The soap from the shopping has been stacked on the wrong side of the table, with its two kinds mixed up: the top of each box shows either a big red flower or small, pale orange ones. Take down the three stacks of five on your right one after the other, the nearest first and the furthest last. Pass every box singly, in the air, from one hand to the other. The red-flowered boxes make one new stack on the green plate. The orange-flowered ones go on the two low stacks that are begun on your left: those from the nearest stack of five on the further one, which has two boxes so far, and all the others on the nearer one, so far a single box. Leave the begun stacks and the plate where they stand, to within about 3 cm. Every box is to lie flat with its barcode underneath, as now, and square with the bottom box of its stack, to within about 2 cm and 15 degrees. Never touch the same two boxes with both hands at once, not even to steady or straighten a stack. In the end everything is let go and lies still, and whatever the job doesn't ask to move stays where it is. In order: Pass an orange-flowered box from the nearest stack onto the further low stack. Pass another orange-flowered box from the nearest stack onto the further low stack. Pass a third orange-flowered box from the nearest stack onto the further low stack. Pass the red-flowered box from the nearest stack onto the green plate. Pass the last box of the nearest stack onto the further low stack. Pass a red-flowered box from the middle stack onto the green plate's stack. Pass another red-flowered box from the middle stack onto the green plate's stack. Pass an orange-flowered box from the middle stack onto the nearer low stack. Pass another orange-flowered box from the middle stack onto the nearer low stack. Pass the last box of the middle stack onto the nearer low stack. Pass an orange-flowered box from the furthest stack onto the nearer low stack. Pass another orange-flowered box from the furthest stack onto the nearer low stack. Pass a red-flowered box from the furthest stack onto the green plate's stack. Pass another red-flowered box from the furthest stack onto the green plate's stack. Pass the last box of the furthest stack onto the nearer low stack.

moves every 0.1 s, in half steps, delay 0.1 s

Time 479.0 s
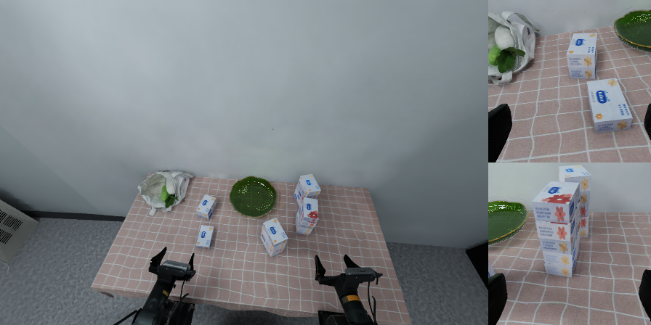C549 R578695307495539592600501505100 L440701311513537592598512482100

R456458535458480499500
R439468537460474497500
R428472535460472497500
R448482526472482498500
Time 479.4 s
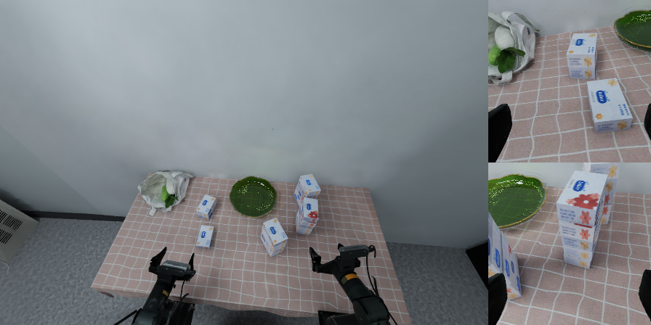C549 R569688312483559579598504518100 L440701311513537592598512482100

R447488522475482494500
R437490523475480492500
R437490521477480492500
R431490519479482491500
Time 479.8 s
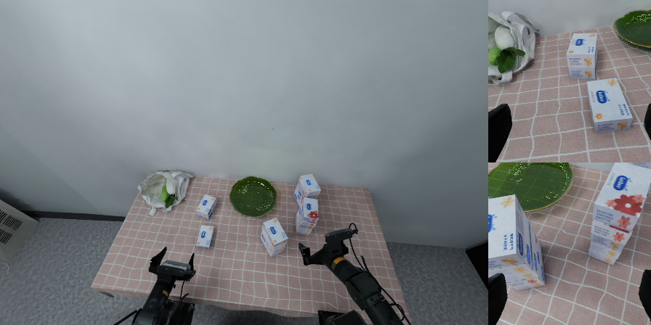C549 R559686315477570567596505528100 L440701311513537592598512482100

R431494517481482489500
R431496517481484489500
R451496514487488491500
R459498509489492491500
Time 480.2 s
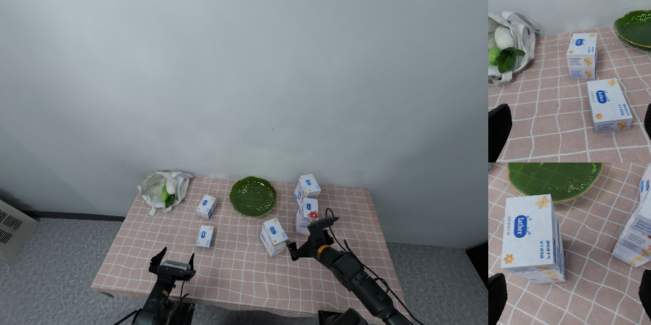C549 R548686318475578557593503537100 L440701311513537592598512482100

R465502509491494491500
R469500508493494492500
R473500508493496492500
R476500506495496492500
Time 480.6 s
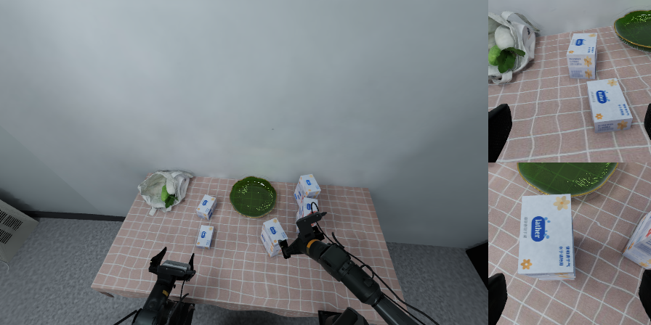C549 R543687319476582552592502540100 L440701311513537592598512482100

R484498505496496494500
R490502507
R494508506
R494514506
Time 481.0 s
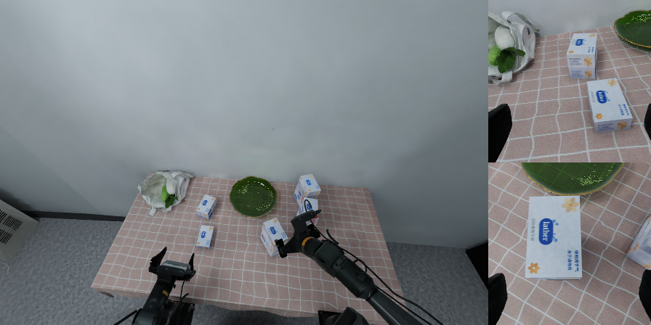C549 R541687319477583550591501541100 L440701311513537592598512482100

R495514508
R496510506
R496508504
R498506502
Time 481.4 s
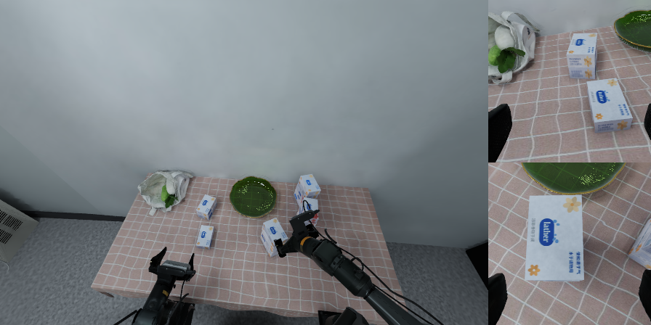C549 R540688320477583550591501541100 L440701311513537592598512482100

R498506502
R498506502
R498504502
R498504502
hold
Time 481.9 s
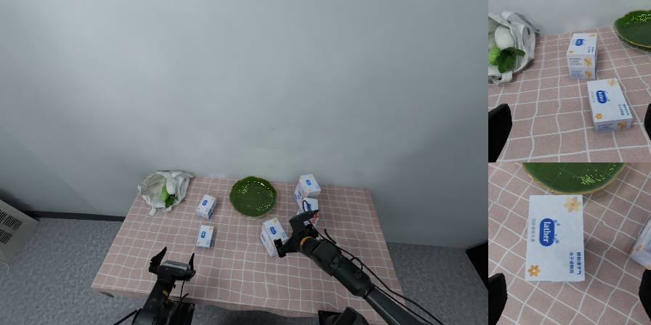C549 R540689320477583550591501542100 L440701311513537592598512482100

hold
hold
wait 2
R487514509502502500500
R473530518
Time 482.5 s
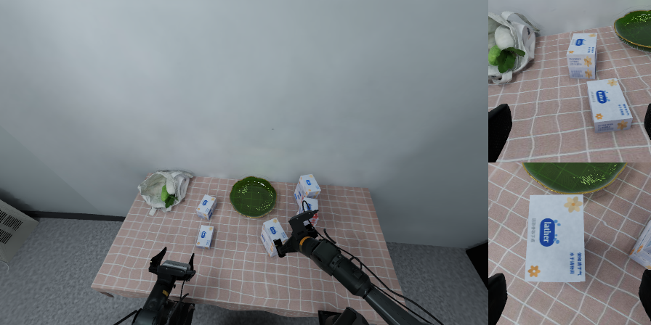C549 R540690320477583550591500542100 L440701311513537592598512482100

R464542523
R458546525504504502500
R471546516
R485544509
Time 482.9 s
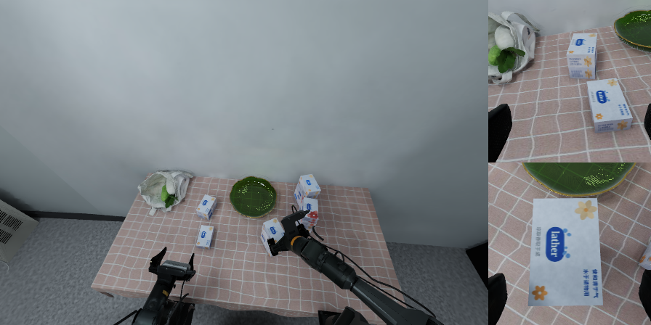C549 R534698324478583551591499541100 L440701311513537592598512482100

R494536504502502502476
R496528502500500500476
R498516500500500500488
R498510500
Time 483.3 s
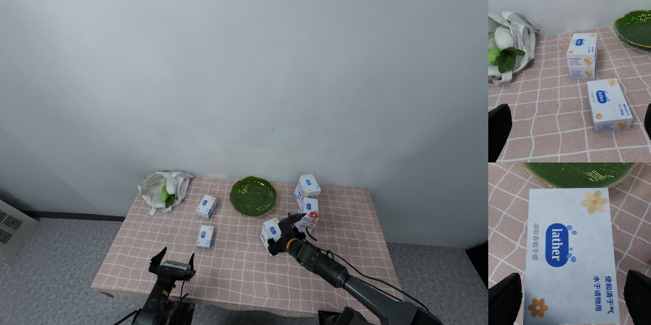C549 R534703324478583552591499541077 L440701311513537592598512482100

R500506500500502502460
R498502500500502502460
R500500500500502502460
R500500500500502500460
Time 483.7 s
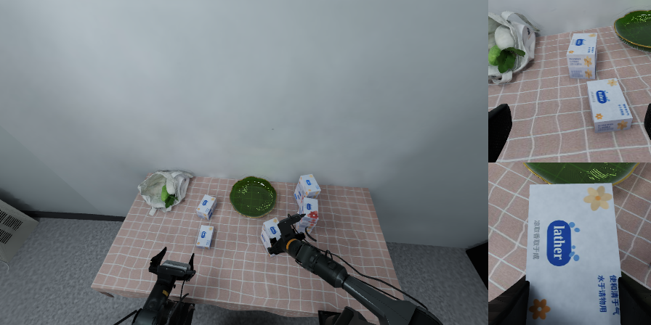C549 R534704324478583552591499541054 L440701311513537592598512482100

R500500500500500500460
R500500498500500500460
R500488500502498500490 L502476506496500500500
R500478500502496500490 L505454512490500503500
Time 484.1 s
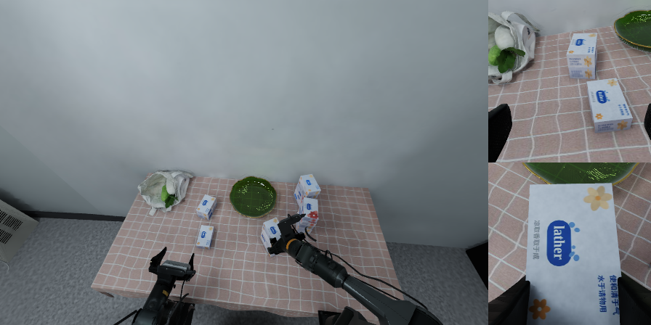C549 R534704324478583552591499541054 L440701311513538592598512482100

R500472500504488498490 L512432523486502505500
R498466502506482498490 L520424533482506507500
R498462504508478497490 L525424536481508509500
R499464508508484499490 L518446529486506507500
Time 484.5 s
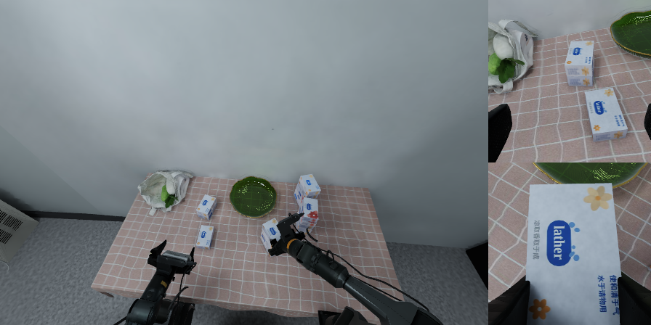C549 R534703324476583550587496549054 L442688315514545588596514478100

R497460510510480501490 L530456530487514511500
R497458512512476501490 L543460535485522517500
R495456514512476501490 L543460535487522517500
R491454519514472501490 L551462536489526519500
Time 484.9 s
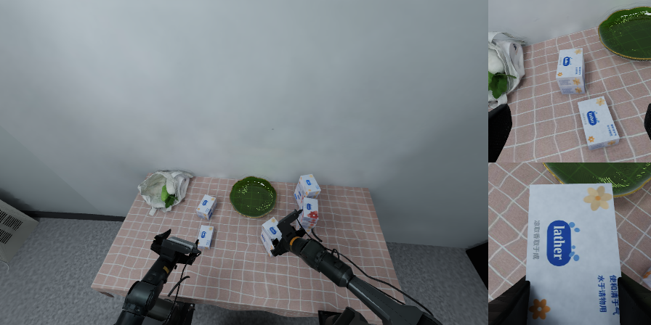C549 R535701324472583548581493559054 L448681320519552583592519467100

R490450525518468501490 L559466536490532521500
R492454523516474501490 L548476529491526519500
R490454525516472501490 L556478526493530519500
R490454529516470501490 L564480527491534519500
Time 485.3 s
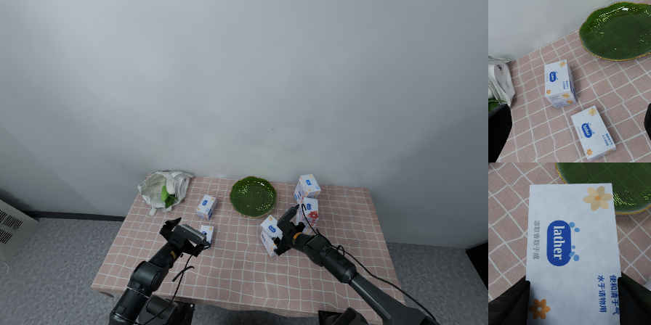C549 R534697327467582547570488570054 L456676325526558577584526452100

R492462525514476501490 L552484522493528515500
R490468525512474501490 L558486522495532514500
R490472527512470499490 L570488521495536516500
R492474523512476499490 L557490516495530512500
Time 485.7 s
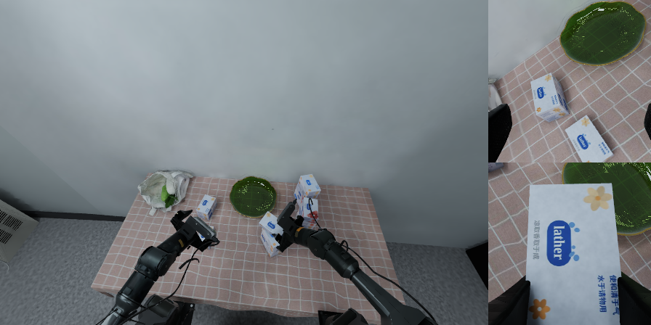C549 R534694331461580546558482579054 L465673329534562570571532437100

R490472523512472499490 L563492515497532514500
R490472527512470499490 L571494517495536514500
R492474523510476499490 L559496514497528512500
R490474523512474499490 L565496511497530512500
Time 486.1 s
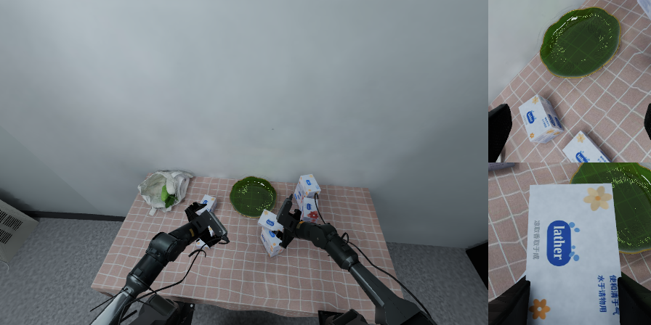C549 R533693335456579543544477587054 L475672332540567563555537425100

R490474525512472499490 L573500511497534514500
R490476523510474501490 L563498507497530510500
R488476523510472501490 L567502507499532512500
R486476525512470499490 L577504506497536512500
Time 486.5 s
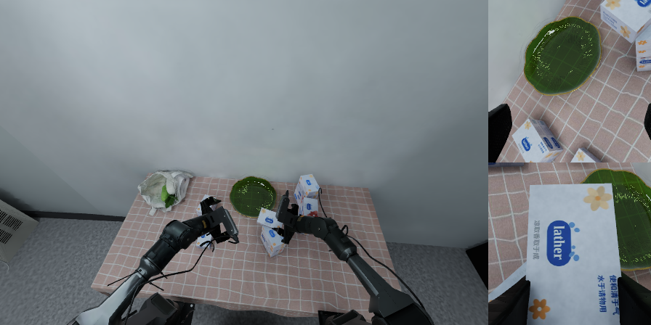C549 R532693338452578540531473591054 L485671333546570555540540417100

R488476521510474499490 L567504505499530510500
R485476519512474499490 L566506503499530510500
R483476517510476501490 L564508501499528508500
R483478519510476501490 L564508501499528508500
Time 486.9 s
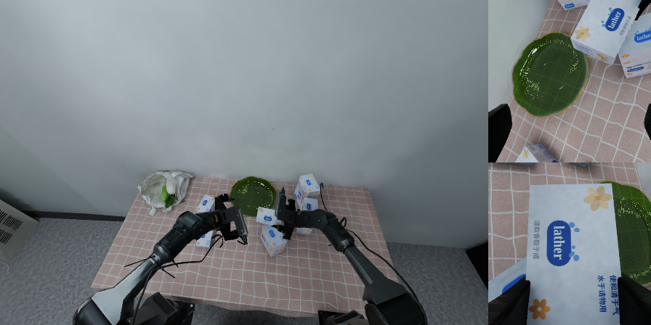C549 R530692342449578536517468593054 L495672335550573547522542412100

R487478513508482503490 L544508499496520506500
R485478509508482503490 L538506499496516504500
R482478507508482501490 L534506498496514504500
R480478507506482502490 L534508498498514504500
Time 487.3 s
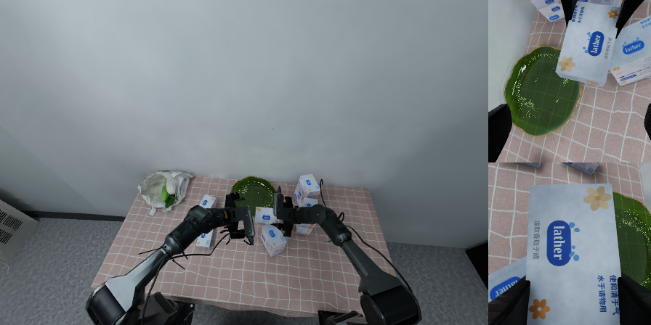C549 R529692344446578533507465593054 L502673335552574542512542410100

R482478507506484502490 L530508498498512504500
R484478503506486504490 L526506498498510502500
R484478501506484504490 L520508501498506500500
R482478499506484504490 L514512503
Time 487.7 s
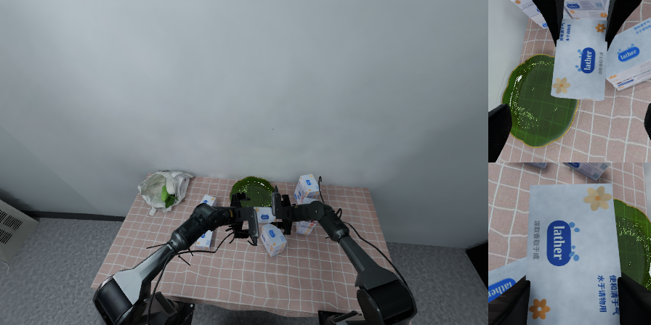C549 R527692345445578531499463593054 L505674335553575539506543410100

R482478499506484504490 L512516505
R484478499506484504490 L513516507
R486478499504488504490 L510512505
R488478499502494506490 L506510504
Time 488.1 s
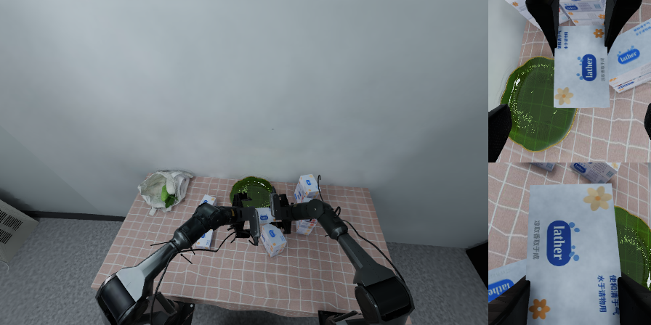C549 R526692345444578528491461591054 L506675336554575539506543410100

R490478499500498506490 L506510502
R492480499500498506490 L506508500
R492480499500498506490 L504508500
R492482499 L504508500
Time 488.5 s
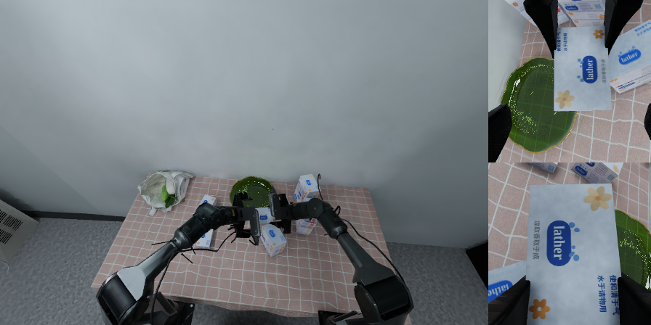C549 R525691345443577527491461591054 L506675336554575539506543410100

R496488500 L504508500
R498492500 L502506500
R500496500
hold
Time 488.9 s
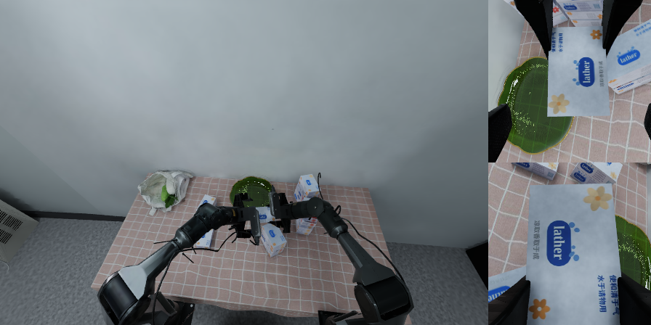C549 R525690345442577527491461591054 L507676336554575538506542409100

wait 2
L509518507498500500500
L519536513
L526554520496498498500
L528564524
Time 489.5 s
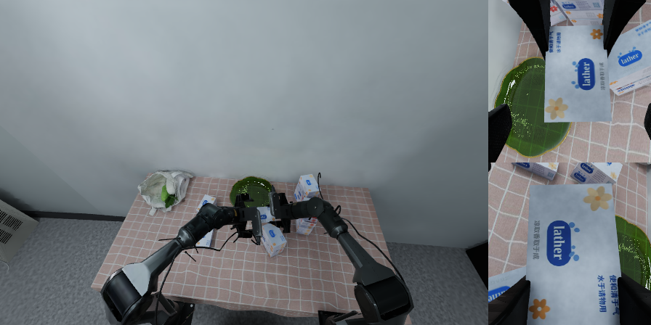C549 R525690345442577527491461591054 L509681337554576537506540409100

L524552520496498496476
L519538517496500496476
L513520509498500498487
L509512507
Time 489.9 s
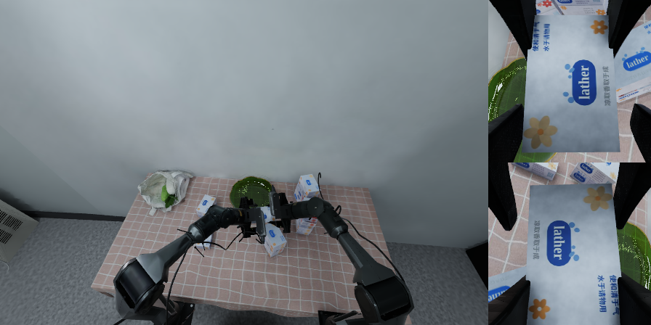C549 R525689345442577527491460591054 L513689340554576535507538408077

L502504506500498498460
L500502504500498498460
L500500500500500500460
R500498504 L500502496498500500460
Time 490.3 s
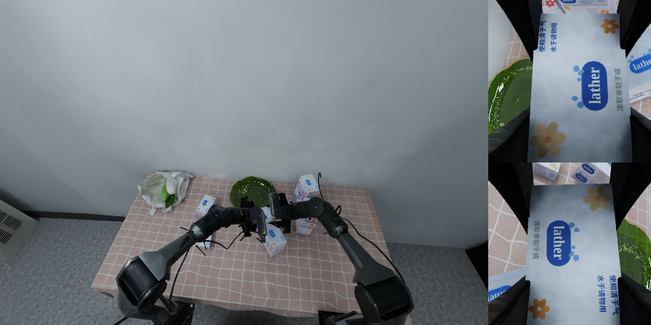C549 R525690344442577527490461591054 L513689341555575537508539408056

L500502496498500500460
L500502496498500500460
L500502496
R504500504502500500540 L500502496
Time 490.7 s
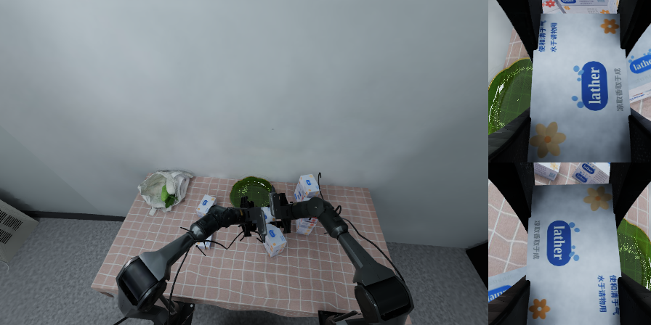C549 R525690344442577527490461591054 L513689341555575537508539408056

R506500504502500500540 L500502496
R520496501500508502539 L488502497496494498490
R530496496496512502519 L474496500496488496490
R537502487488526505500 L454496507495474492490
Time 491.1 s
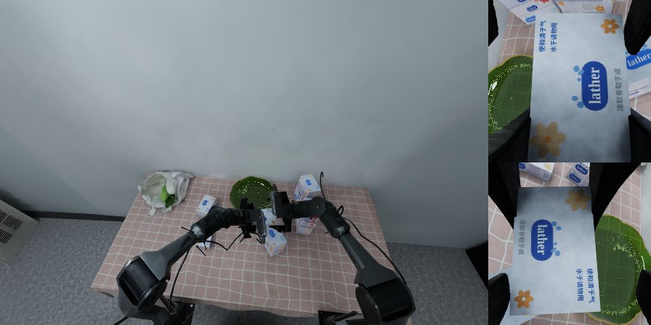C549 R527686346441575531494458591098 L512692339553577534509535407056

R539510479482536505500 L441492512495464488490
R534516471478544508500 L431496521495458488490
R532522468478546506500 L430496529497456488490
R527528464478546506500 L430498533497454488490
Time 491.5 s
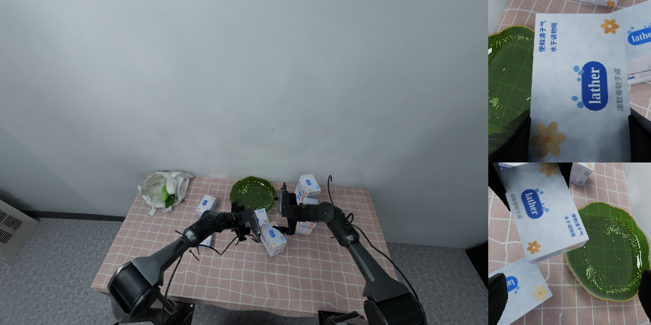C549 R532685342445574539517465592099 L502695339549579538528527408056

R523532460478546506500 L430500533497454488490
R515534457478544506500 L430500533497456488490
R513536457478544506500 L430502533497456488490
R511536457478546506500 L430502533499456488490
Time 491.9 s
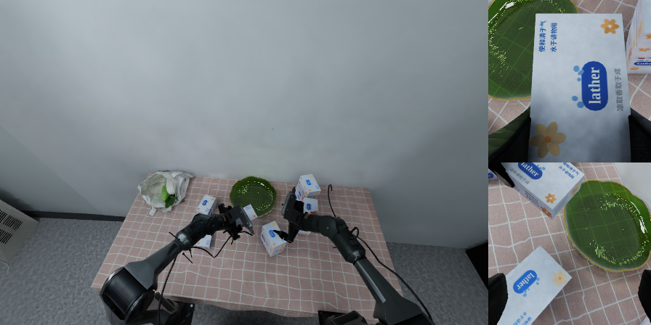C549 R535686336452575545543475587099 L492699342542580544551519416056

R509538457480546503500 L430502533499456488490
R509538459480546503500 L432502535499456488490
R509538461480546503500 L432502535499456488490
R509540461480546505500 L432504535499456490490
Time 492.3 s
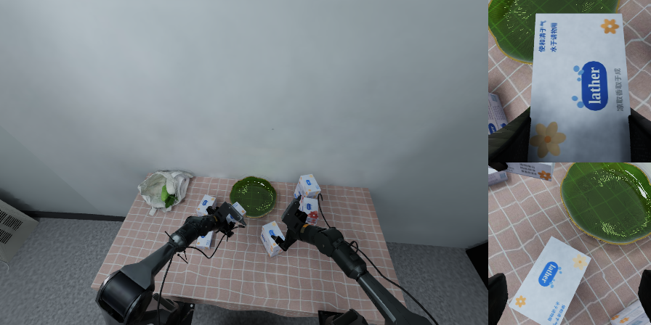C549 R535689329460578549565486575099 L482703345535581548571511430056

R507540461482546503500 L432506535497456490490
R507540463482546503500 L432506535497456490490
R508538469484542503500 L438506535499460492490
R510536475486532499500 L452506530502470494490
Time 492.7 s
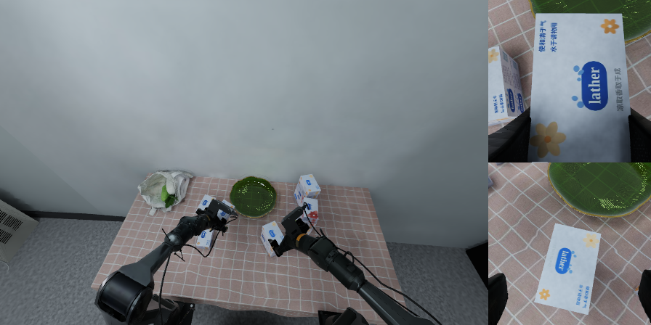C549 R534692324469579552583496556099 L472706348527582550586503449056

R512538479488524497500 L460506527502476496490
R513540481490520495500 L466504527502480498490
R511540483489516493500 L470504526502480498490
R511538487491514493500 L474502526502484498490
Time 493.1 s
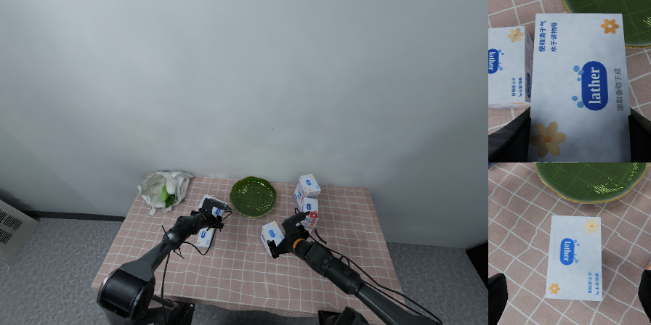C549 R534694321473580553590502544099 L468709350523583551592499460056

R511536489493510490500 L478498524504488498490
R512540493493504488500 L482494525506492500490
R512544497493500488500 L484490527508496499490
R510546499495498488500 L484488531508498499490
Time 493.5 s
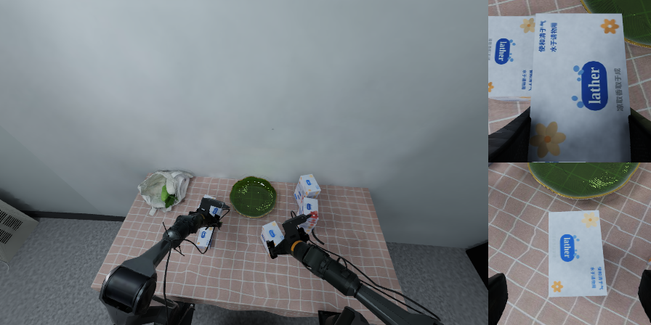C549 R534696321475581553592503539099 L465711351521584550593498464056

R508542499495498488500 L484486531510498501490
R508534499497498490500 L488484529510500501490
R508528499497498490500 L492482527510498499490
R508526497497498490500 L494480525510500499490
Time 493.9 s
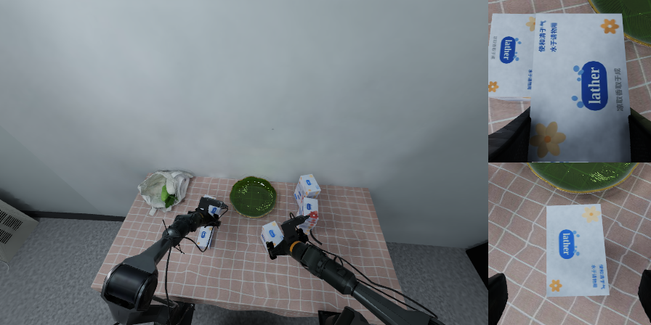C549 R534698321475582552592503540099 L464712352521584550594498465056

R508526497497498490500 L496480522510500501490
R508524497497498490500 L496480522510500501490
R508520497497498492500 L496480522510500501490
R506512498 L495484518508500501490
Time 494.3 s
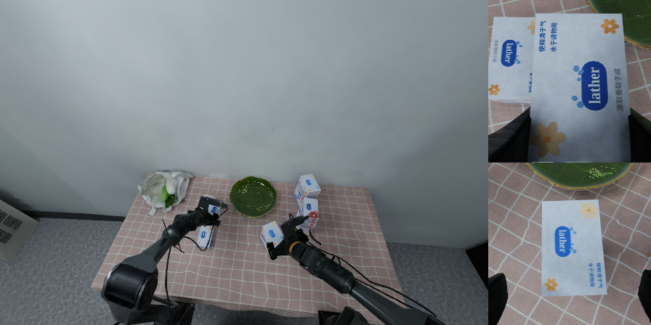C549 R535701321478583551592500540099 L464711354521583551594498465056

R502506498 L495490512
L496496506
hold
hold
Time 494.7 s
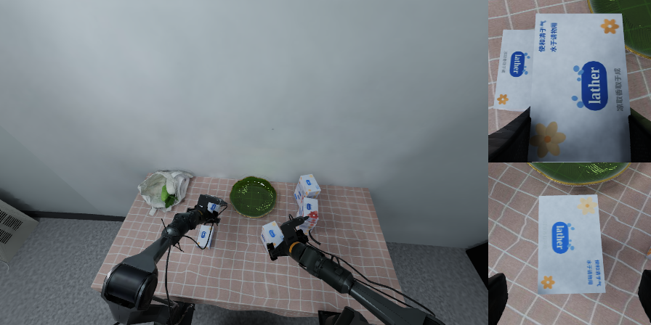C549 R535701321478583551592500540099 L463709355521582553594499465056

hold
hold
R498508502 L489502515
R496518504 L476502528
R497524508502498502500 L467504539
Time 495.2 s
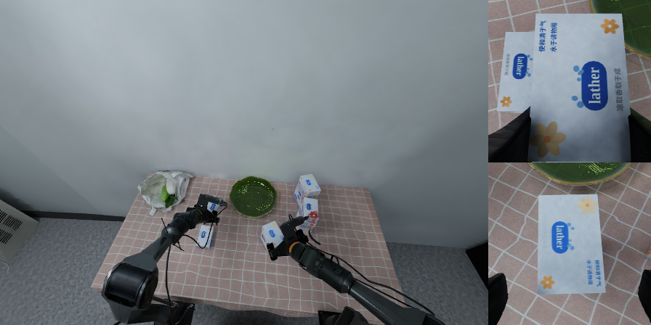C549 R535703321479584551592499540099 L461710358520582554593501464056

R495524508 L467508541
R495522510 L469532538
R495522510 L471554536
R499516508 L482548523
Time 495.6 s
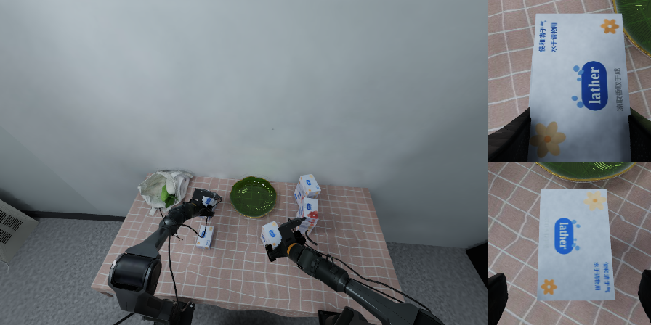C549 R534707322477583551591499542099 L455714365520582553593501464056

R499516508 L487532517
R499518510 L493520515
R497520512500500502477 L495514510
R497522512500500502477 L498512506
